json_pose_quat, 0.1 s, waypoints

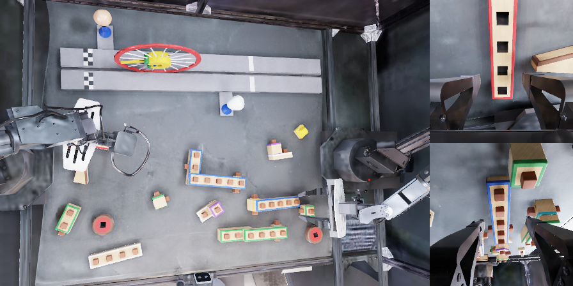R -126 -281 65, -4 50 -87, -100 -1 4, 50. L 64 298 57, 0 0 -100, -98 19 0, 49. Camera -4 197 870, 7 -27 -96, -2 -96 27
{"right": {"position": [-0.126, -0.281, 0.065], "rotation": [0.169, -0.684, 0.683, 0.196], "gripper": 0.050}, "left": {"position": [0.064, 0.298, 0.057], "rotation": [0.001, -0.637, 0.771, 0.002], "gripper": 0.049}}

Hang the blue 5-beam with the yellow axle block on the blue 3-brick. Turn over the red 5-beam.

{"right": {"position": [-0.121, -0.279, 0.052], "rotation": [0.176, -0.686, 0.682, 0.183]}, "left": {"position": [0.064, 0.298, 0.058], "rotation": [0.000, -0.637, 0.771, 0.003], "gripper": 0.050}}
